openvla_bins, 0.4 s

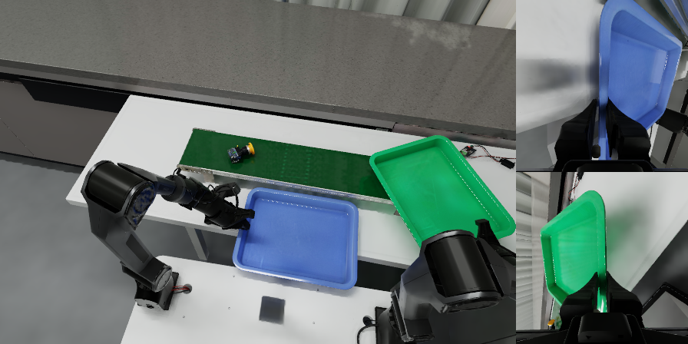R 508 171 790, 8 -16 98, 25 96 13, 10. L -38 150 920, 58 45 68, 80 -19 -56, 10. Camera 866, -1 -57 -82

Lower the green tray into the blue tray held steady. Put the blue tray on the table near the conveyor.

68 114 143 127 102 76 0 129 128 128 128 130 129 67
